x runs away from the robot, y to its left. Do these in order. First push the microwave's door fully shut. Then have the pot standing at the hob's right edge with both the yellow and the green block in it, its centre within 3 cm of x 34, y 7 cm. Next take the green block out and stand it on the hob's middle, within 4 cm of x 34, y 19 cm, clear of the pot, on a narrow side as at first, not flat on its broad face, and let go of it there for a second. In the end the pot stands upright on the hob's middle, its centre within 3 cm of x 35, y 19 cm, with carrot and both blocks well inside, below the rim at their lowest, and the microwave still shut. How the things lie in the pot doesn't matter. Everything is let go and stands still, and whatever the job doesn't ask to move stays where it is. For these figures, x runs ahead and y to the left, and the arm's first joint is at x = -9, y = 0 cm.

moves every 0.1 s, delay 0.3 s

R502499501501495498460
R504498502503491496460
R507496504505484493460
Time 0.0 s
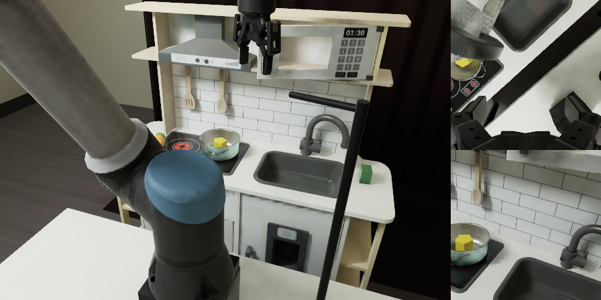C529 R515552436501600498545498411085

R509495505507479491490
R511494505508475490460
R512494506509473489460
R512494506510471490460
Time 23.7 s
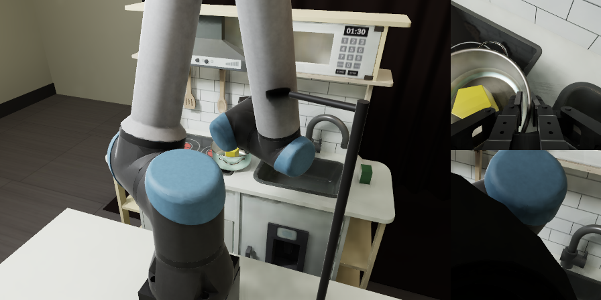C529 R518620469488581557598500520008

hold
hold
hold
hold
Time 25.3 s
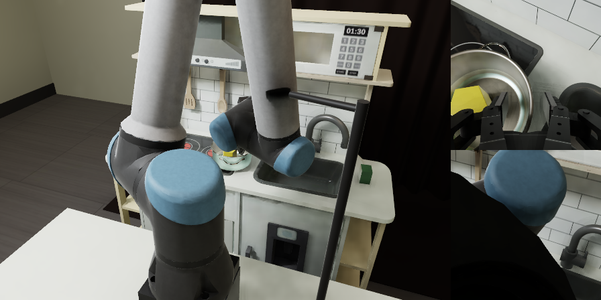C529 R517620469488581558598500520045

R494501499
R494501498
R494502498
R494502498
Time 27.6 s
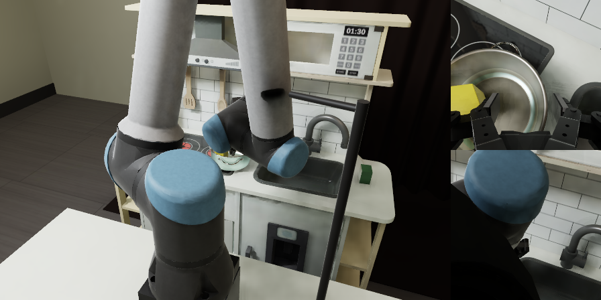C529 R513620469488581557598500520057

R510478481476513498500
R511480479477513499500
R513483479480512499500
R514485480483511500500
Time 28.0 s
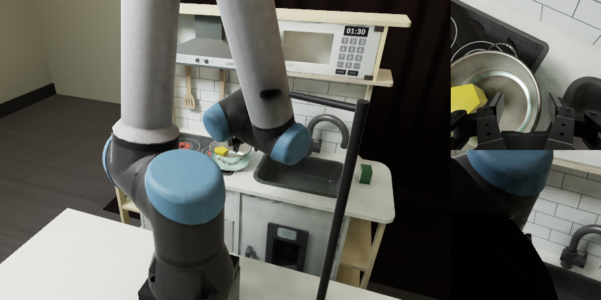C529 R515617467490586550599502516048

R514487480485510501500
R512490484489508501500
R513492485491507501500
R515493486492506501500
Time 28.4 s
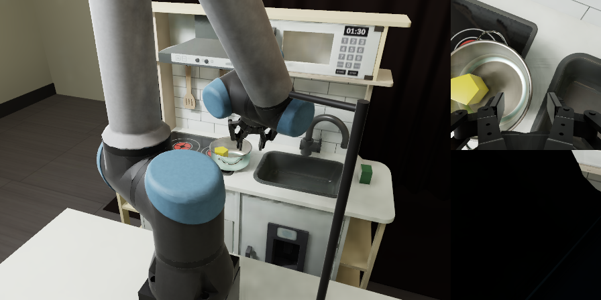C529 R517613462495594535600503505048

R517494486493506501500
R519494485493506501500
R520494485493506502500
R521494484493506502500
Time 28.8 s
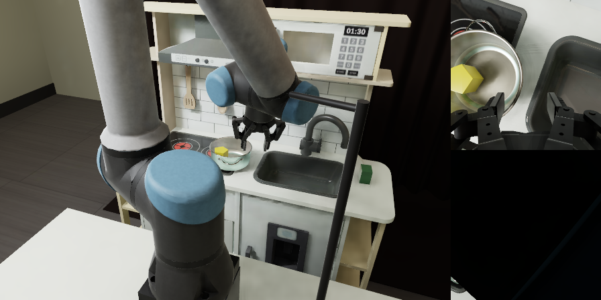C529 R520611458496596527600505498048

R520495484493506502500
R521496485494505502500
R522496487495505502500
R523497488496504501500
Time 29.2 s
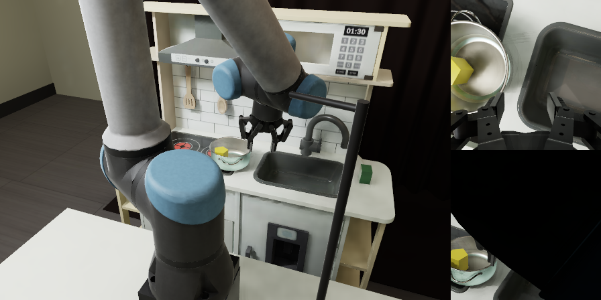C529 R524610454495598521600506493048

R524497489497504501500
R524498489497504501500
R524499489497504502500
R524499488497504502500
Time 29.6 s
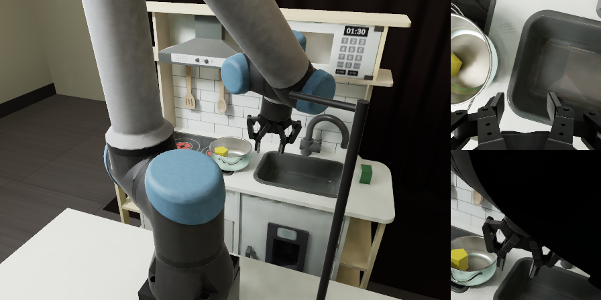C529 R529610450495598517599507489048

R523499489497504502500
R524500490498504502500
R524501491499503501500
R525502492500503501500
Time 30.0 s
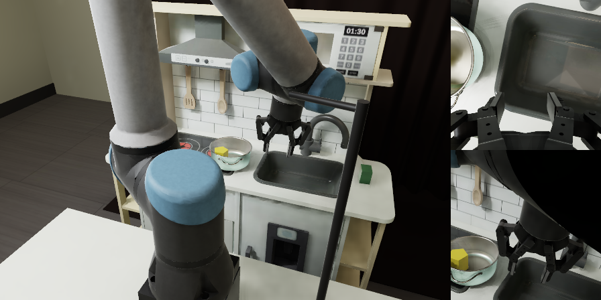C529 R534610448494599515599508486048

R525503493
R525503494501503501500
R525503494502503501500
R526503494502503501500
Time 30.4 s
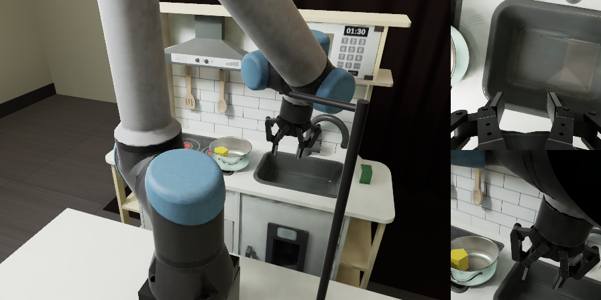C529 R539610446493599514598509483048

R525503495502503501500
R525503496502502500500
R525504497503502500500
R526504497504502499500
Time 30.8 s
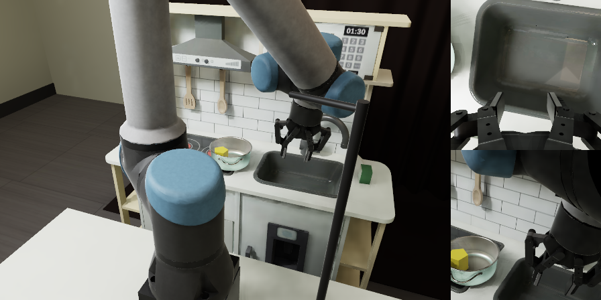C529 R545611444493599515598510481048

R526505497504502499500
R527505498504502499500
R527505498504502499500
R527505498504502499500
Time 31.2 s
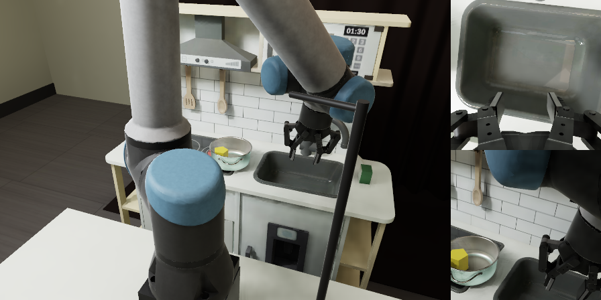C529 R551612443493598517597510479048

R526505498504502498500
R526504498505502498500
R526503499505501498500
R527502499506501497500
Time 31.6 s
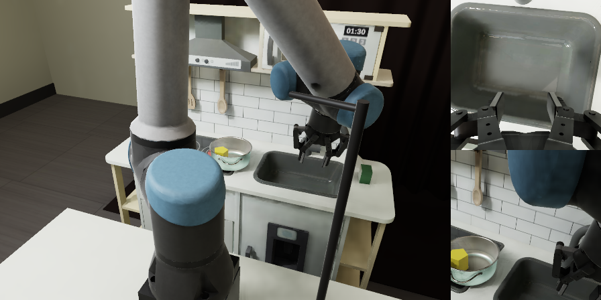C529 R556613442494598520597510478048

R527502499506501497500
R527502499506501497500
R527502499506502497500
R527502500506502497500
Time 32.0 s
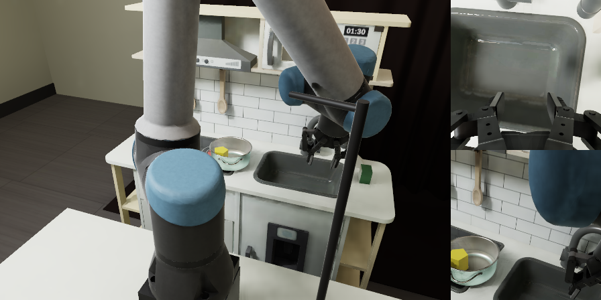C529 R562614442496597524597510477048

R527501500506502497500
R527501500506502497500
R527500500506501496500
R527499500506501496500
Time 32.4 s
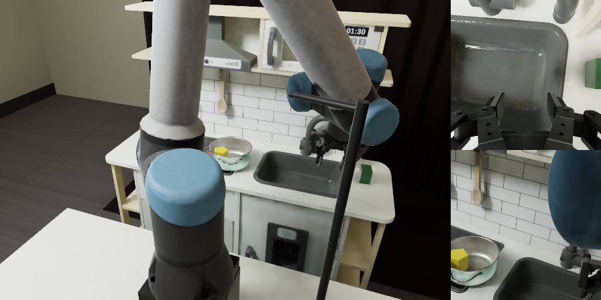C529 R567615441498596528597508477048

R527499500506501496500
R527498500506501496500
R526499500506501496500
R524499500506501496500
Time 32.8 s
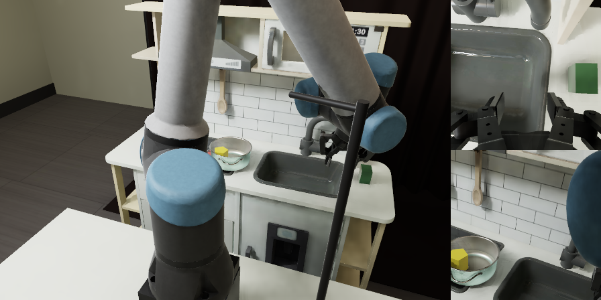C529 R574615441502594533597507476048

R522499500505501496500
R520499500505501497500
R517499500504501497500
R516499500504501498500
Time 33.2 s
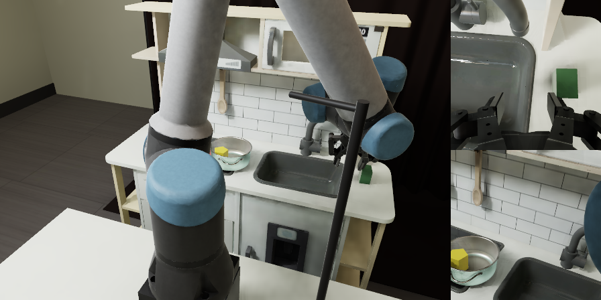C529 R579615441505593537597505475048

R514499500504501498500
R514499500503501498500
R513499500503501498500
R512499500503500498500
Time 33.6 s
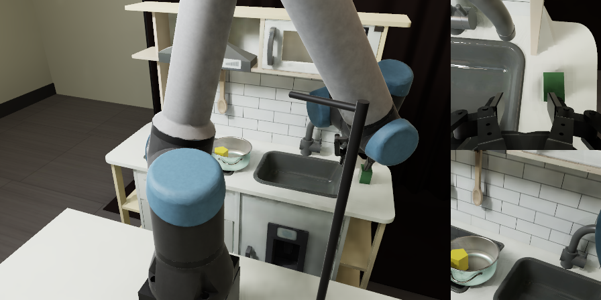C529 R583615441507591540597503475048

R511499500503500498500
R511499500
R510499500
R509499500502500499500
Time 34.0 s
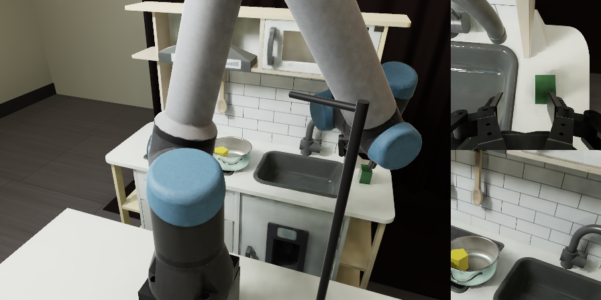C529 R586615441509590542597503474048

R508499500
R508499500
R507499500502501499500
R507499500
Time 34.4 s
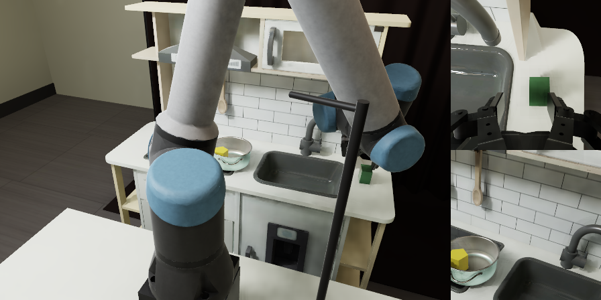C529 R588614441510589544597502474048

R507499500
R507499500501500499500
R507499500501500499500
R507499500
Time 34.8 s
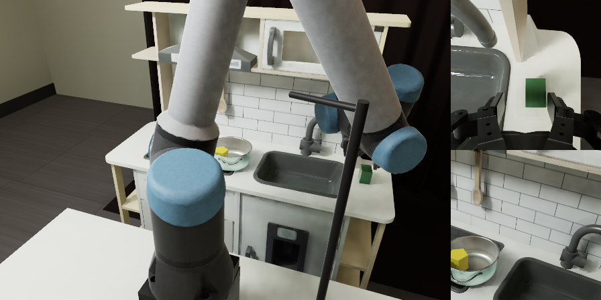C529 R589614441510589545597502474048

R507499500502500498500
R506499500
R506499499
R505500499
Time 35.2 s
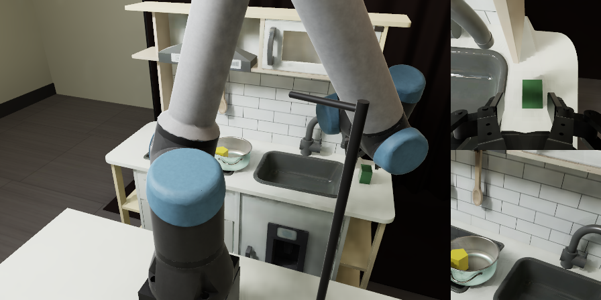C529 R590614441511588545597501474048

R504501499
R503501499
R502501500
hold
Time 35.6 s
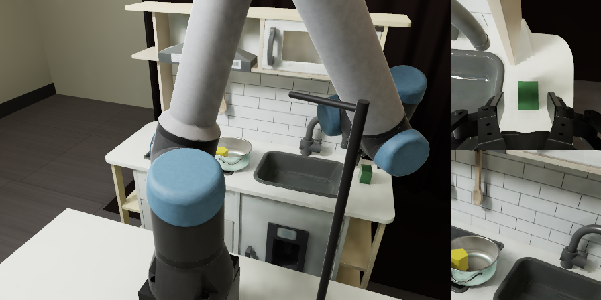C529 R591614441512588546597500474048

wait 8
R501504503
R502509506
R502512508
R502516508
R502519508
R501520506
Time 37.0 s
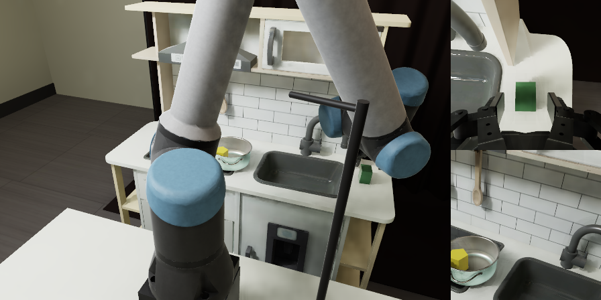C529 R592615442512587547597500474048

R501517504500499500487
R500514503500499500487
R500509502500499500460
R499505501500500500460
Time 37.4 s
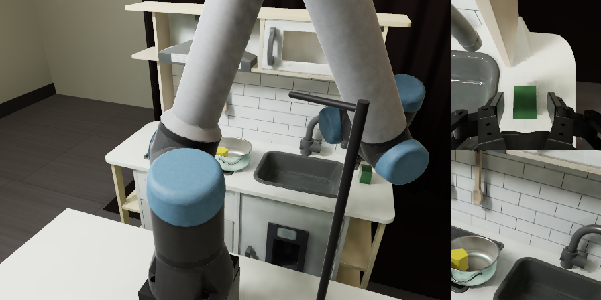C529 R593619443512587547597500474048

R499503501500500500462
R499501501500500500465
R498501501500500500476
R498501501500500500475
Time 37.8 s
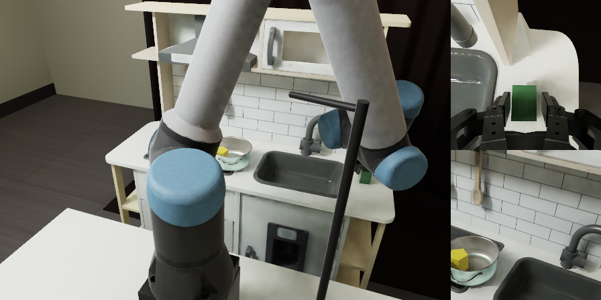C529 R593621444512587547597500474030

R498501501500500500475
R498501500
R498501500
R499501500
hold
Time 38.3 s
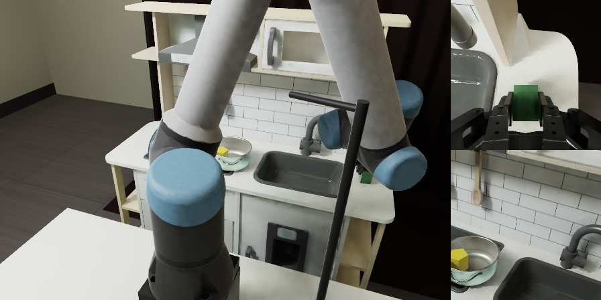C529 R593621444513587547597500474025

R499496500
R499490500
R494478496498500502490
R490467493496500503490
R476459484491502504490
R463454476486503506490
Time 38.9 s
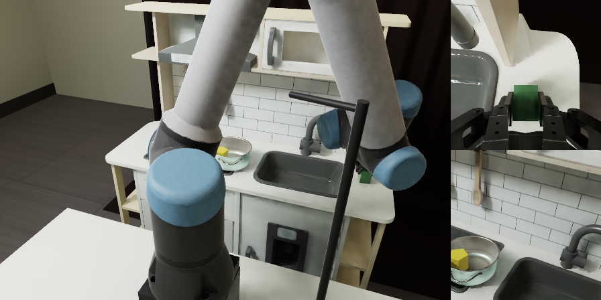C529 R593621444512587547597500474025

R462460478486504505490
R464468482487505504490
R469477487490505503490
R473482491491505502490
